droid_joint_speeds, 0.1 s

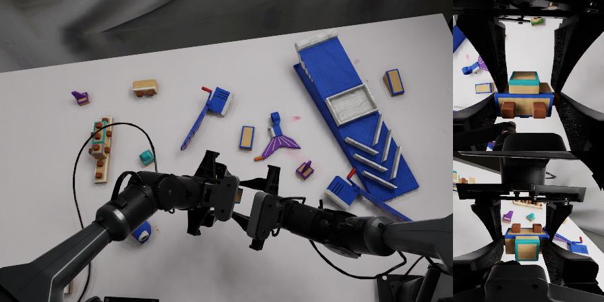R joints 54 92 -24 -6 -44 -21, 214 36 141, 46 82 -35, 87 -33 36, 55. L joints -31 86 -47 -26 36 96, 229 61 127, 18 -45 -87, -87 34 -35, 74. Camera -4 -1 843, 42 6 -91, -8 -99 -10

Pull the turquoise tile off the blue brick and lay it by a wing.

[-0.04, -0.03, -0.03, -0.03, 0.07, 0.04, 0.88, 0.00, 0.00, 0.00, 0.00, 0.01, 0.04, 0.66]
